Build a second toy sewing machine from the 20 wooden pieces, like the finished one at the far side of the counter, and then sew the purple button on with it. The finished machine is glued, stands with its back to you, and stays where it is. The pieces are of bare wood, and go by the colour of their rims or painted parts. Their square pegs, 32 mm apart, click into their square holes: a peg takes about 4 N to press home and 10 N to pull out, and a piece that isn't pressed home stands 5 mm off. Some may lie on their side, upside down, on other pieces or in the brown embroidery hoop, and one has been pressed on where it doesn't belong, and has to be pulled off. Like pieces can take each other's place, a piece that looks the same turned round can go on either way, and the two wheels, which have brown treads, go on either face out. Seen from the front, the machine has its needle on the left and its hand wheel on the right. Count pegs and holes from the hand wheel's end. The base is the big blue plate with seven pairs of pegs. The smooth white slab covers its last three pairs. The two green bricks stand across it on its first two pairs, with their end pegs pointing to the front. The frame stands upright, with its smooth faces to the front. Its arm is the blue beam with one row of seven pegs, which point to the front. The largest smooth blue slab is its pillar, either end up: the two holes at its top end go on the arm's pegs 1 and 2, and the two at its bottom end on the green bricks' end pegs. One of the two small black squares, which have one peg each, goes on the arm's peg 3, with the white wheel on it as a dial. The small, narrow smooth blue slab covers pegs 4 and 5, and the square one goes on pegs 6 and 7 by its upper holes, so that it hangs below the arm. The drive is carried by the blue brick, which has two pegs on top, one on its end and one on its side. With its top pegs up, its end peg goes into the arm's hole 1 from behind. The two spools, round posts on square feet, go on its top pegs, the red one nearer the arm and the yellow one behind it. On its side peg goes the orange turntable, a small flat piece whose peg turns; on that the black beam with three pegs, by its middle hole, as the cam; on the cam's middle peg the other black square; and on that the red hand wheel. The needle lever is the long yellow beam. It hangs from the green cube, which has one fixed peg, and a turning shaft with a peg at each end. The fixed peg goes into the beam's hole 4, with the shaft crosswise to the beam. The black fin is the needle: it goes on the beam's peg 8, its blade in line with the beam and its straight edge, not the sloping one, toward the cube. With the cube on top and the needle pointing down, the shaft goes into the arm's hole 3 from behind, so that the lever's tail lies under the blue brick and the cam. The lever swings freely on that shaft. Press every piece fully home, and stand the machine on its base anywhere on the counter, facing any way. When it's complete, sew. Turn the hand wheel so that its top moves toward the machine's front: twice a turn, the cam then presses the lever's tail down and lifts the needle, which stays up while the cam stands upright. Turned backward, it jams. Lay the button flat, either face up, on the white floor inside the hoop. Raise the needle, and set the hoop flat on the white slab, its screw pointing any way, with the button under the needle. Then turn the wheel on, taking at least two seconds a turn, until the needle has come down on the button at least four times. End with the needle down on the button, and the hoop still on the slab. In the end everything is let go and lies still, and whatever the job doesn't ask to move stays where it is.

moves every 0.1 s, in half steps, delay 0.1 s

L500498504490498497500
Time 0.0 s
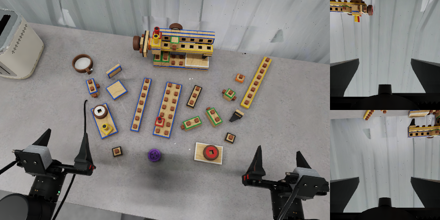C568 R567627275512512598401495513093 L440624285513511599401506513092

L499496508477498491500
L498494524455492483500
L499498538436488476500
L500514560422480471492
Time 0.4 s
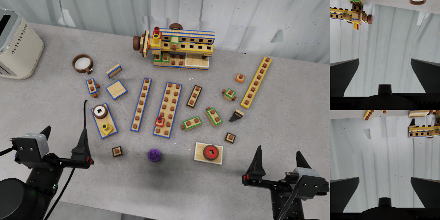C568 R567627275512512598401495513093 L440623289512535593402517506092

L499530574414474472492
L498562586410468474490
L498582588412464478494
L497610580417462483492
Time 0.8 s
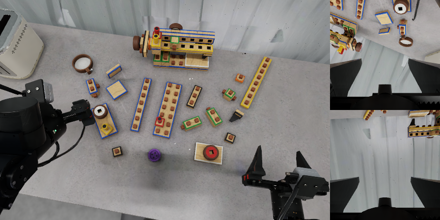C568 R567627275512512598401495513093 L440629304508574567406528480081

L495624571421462487494
L493638553427462493500
L492644537434464496500
L493634516444470500500
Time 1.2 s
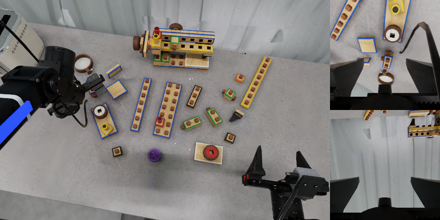C568 R567627275512512598401495513093 L440653318503596526416517448074

L492626505452474503500
L494590496470484504500
L495564492482492503500
L496530494492496503500
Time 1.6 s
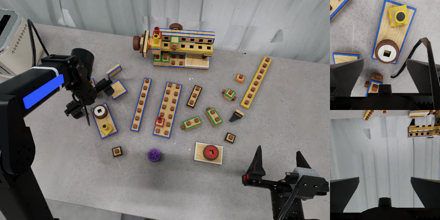C568 R567627275512512598401495513093 L440673320502600502424502435074

L496516496
L496508494
L496508494
L495508492
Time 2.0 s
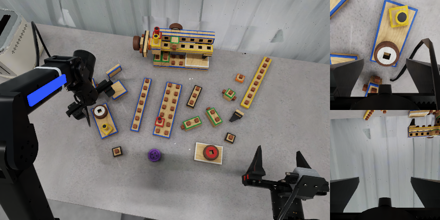C568 R567627275512512598401495513093 L440675320501600501425501434074

L495508492
L496506494
L496504494
L498502496
hold
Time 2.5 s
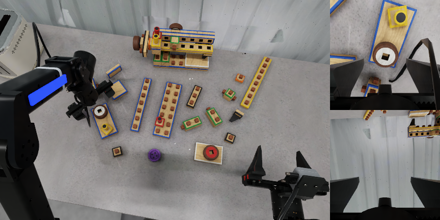C568 R567627275512512598401495513093 L440675320501600500425500434074

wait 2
L500514500
L500526500
L500538498
L500540502
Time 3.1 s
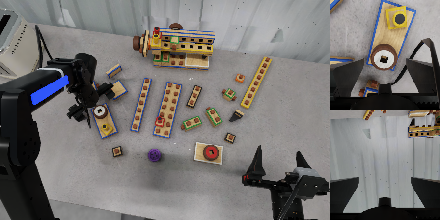C568 R567627275512512598401495513093 L439678319500600498425499434074

L500532504
L500522504
L500510504502500500460
L500504504502498500460
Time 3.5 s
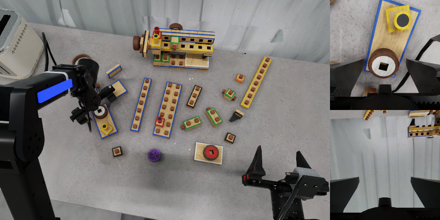C568 R567627275512512598401495513093 L439684319500600498425499434068

L500500502502500500460
L500500502502500500460
L500500502500500500460
L500500502500500500460
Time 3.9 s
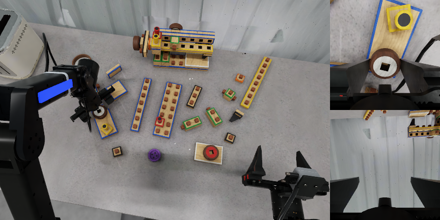C568 R567627275512512598401495513093 L439684319500600499425499434051

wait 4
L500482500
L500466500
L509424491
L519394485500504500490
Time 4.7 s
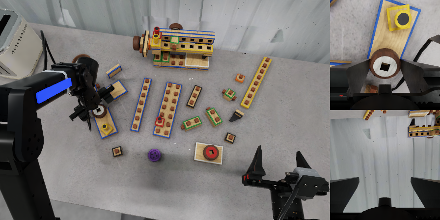C568 R567627275512512598401495513093 L439680319500600499425499433051

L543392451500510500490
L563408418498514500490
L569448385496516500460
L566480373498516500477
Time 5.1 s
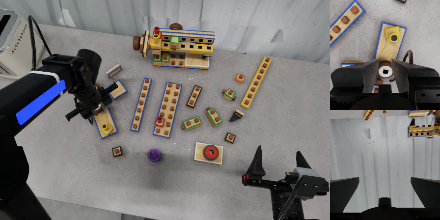C568 R567627275512512598401495513093 L448662310500600500421500439014

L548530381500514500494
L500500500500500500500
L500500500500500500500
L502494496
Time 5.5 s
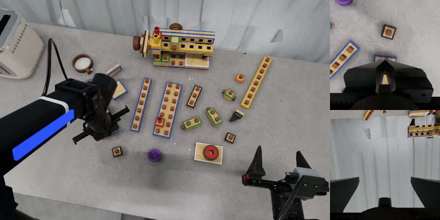C568 R567627275512512598401495513093 L454663296499600498418498443000

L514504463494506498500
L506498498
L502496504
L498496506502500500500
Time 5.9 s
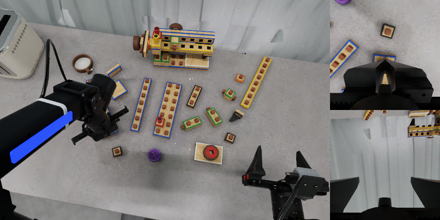C568 R567627275512512598401495513093 L454663293499600496417497444000

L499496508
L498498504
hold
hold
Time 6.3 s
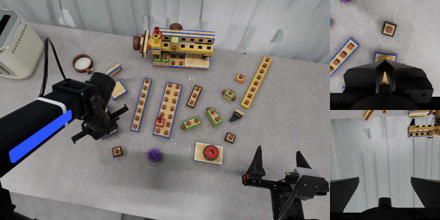C568 R567627275512512598401495513093 L454663294499600497417498444000

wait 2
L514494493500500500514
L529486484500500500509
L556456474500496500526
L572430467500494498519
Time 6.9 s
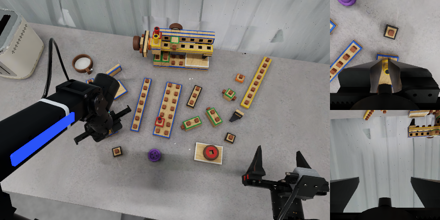C568 R567627275512512598401495513093 L457661293499600497417498445013

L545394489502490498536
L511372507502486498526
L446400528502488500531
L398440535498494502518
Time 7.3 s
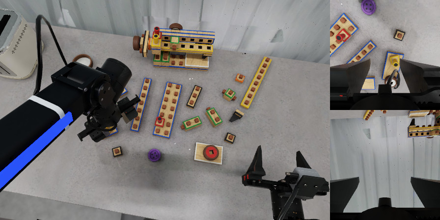C568 R567627275512512598401495513093 L464642294501600501420502441056

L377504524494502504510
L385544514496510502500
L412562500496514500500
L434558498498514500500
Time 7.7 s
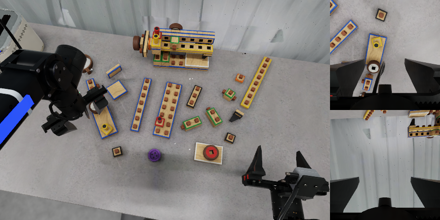C568 R567627275512512598401495513093 L442643297499600498421498439069

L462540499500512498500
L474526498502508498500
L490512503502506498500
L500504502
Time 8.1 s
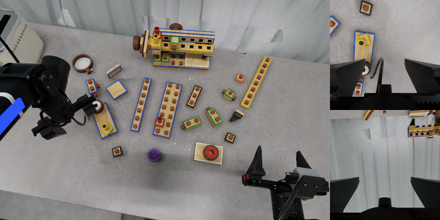C568 R567627275512512598401495513093 L434650296499600496418497443069

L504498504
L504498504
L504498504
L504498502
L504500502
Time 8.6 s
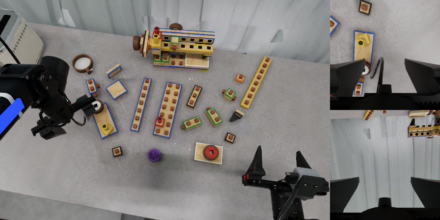C568 R567627275512512598401495513093 L433651296499600497417497444069

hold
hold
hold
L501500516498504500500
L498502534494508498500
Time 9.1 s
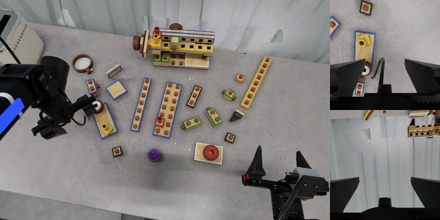C568 R567627275512512598401495513093 L434651297499600497417498444069

L501514568488520497500
L500526594480530493500
L501556606475538490500
L499576600473542488500
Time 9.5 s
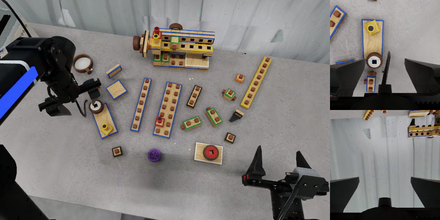C568 R567627275512512598401495513093 L434654314501600490410497456069

L501592568475540488500
L501598540477534487500
L501574512483520491500
L500552496490510495500
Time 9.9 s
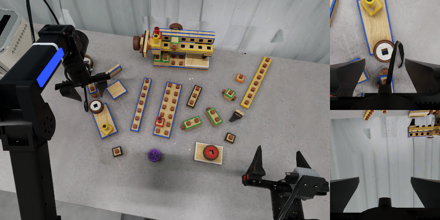C568 R567627275512512598401495513093 L434671327504597477403499478069

L499522492496504498500
L500510496
L500506494
L500502496
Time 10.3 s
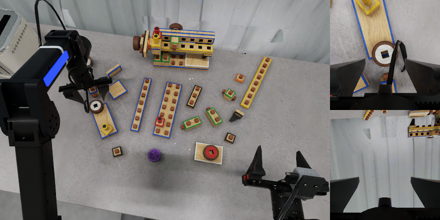C568 R567627275512512598401495513093 L434676327505597475402500481069

L500502496
L500502496
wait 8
L502512498
L502524496500498500500
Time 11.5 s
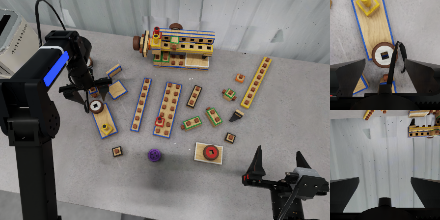C568 R567627275512512598401495513093 L434676326505596474402500481069

L504534496
L504536498
L504528500
L506520502
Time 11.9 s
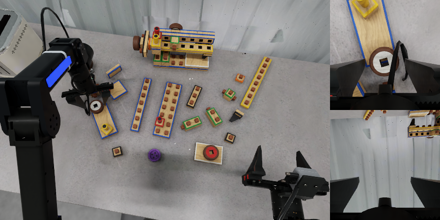C568 R567627275512512598401495513093 L434682325505596473402500480069

L506510504502500500460
L504504504502500500460
L502500504502498500460
L502500506502498500460
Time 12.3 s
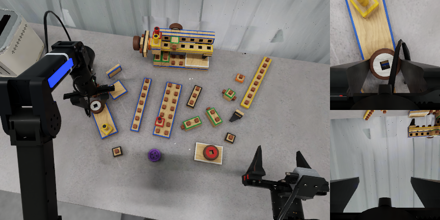C568 R567627275512512598401495513093 L435684324505596473402500481051

L502500506502498500460
L502500504502500500460
L502500504
L502500504
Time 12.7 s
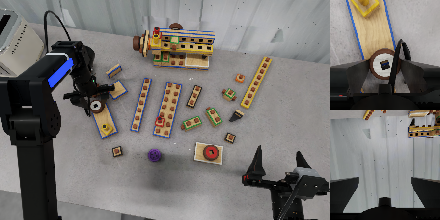C568 R567627275512512598401495513093 L435684324505596473402500480051

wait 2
L500482502
L500466500
L513428485
L528398472498504500490
L556402436498510500490
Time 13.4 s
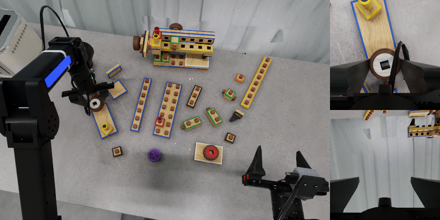C568 R567627275512512598401495513093 L436677324505597474402500481051

L574426405496514500490
L576462383496514500490
L568486379500514500490
L550518380502512500490
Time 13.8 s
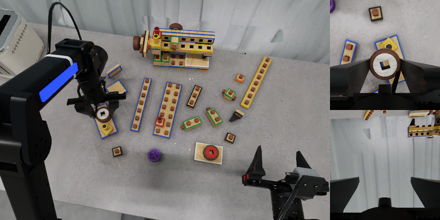C568 R567627275512512598401495513093 L451665302502596471400500491051

L539538385504512500490
L521556416504508500490
L511562447
L501552482
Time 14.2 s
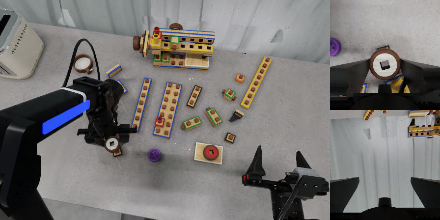C568 R567627275512512598401495513093 L456673285501596471400500498051

L498538496
L498520504
L496506500
L496498498
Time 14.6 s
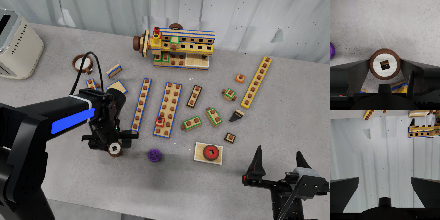C568 R567627275512512598401495513093 L457679284502596473400501497051

L496498498
L494498498
L496498496
L496498496
L496498498
hold
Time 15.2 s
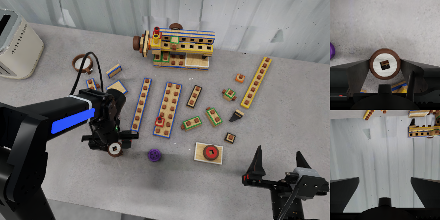C568 R567627275512512598401495513093 L457679283502596473400501497051

hold
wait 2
L502500498498504502490
L502502496496508504490
L502506496496508502490
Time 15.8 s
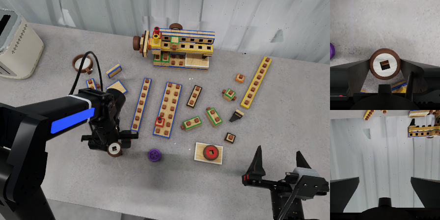C568 R567627275512512598401495513093 L457679284501596473400500498051

L500510496
L500510496
L500508498
L500508498
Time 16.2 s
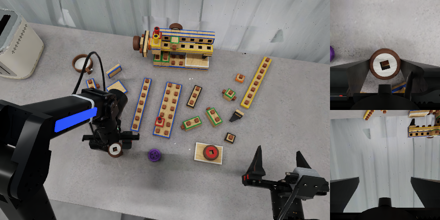C568 R567627275512512598401495513093 L457680283500596471400500500051

L500506498
L500506498
L500506500
L500508498
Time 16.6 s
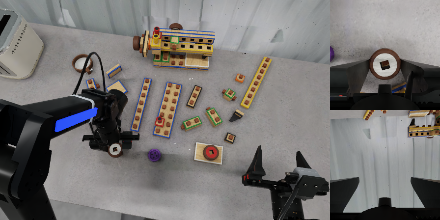C568 R567627275512512598401495513093 L457680283500596471400500500051

L500506500
hold
hold
L500502500
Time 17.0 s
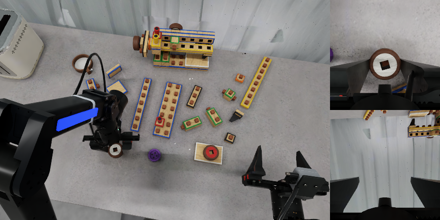C568 R567627275512512598401495513093 L457681283500596471400500500051

hold
L500504500
hold
L500504500
hold
L502506500
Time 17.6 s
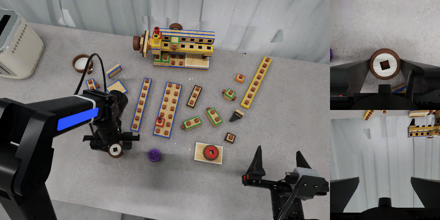C568 R567627275512512598401495513093 L457682283499596471400500501051

L500508498
L500506498
hold
hold
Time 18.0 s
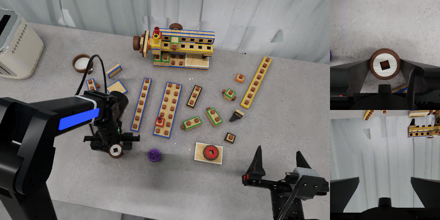C568 R567627275512512598401495513093 L457682283499596471400500501051

hold
L500508502502500502490
L498514502
L498518504
L496522504504500502490
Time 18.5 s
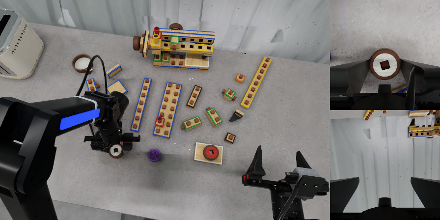C568 R567627275512512598401495513093 L457683283499596471400499501051

L496516504
L496512504
L496512504
L496512504
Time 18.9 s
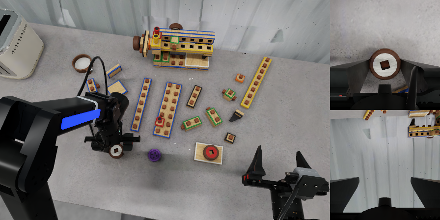C568 R567627275512512598401495513093 L457684283499596472400499501052

L498512504
L496512504
L496512504
L496512504
L496512504
L496512504
L498506504502500500490
L500498502
L500498502500500500519
L500500502500500500519
R502500504494502504500 L500486506500500500517
R505500510489504509500 L501470508
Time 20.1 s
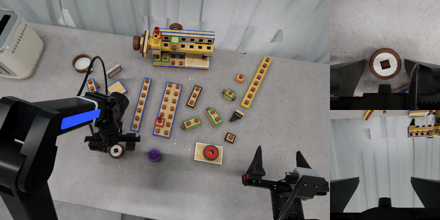C568 R567627275512513598401495513093 L457684283499596472400499501068

R508500526479512517494 L489440521506494498500
R509504542470518524494 L478416534512488495500
R510516563464526526485 L447408542525472490500
R509530580462530525488 L421410543537460486500
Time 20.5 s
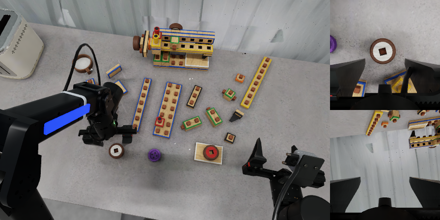C568 R567629281516532593403488521085 L454673288502598478400501496070

R502556592463532518481 L402418537545454487500
R496574596465532514487 L398422533551452489500
R492592591470532508483 L403430520551456491500
R489602583474530504489 L405434516552458495500
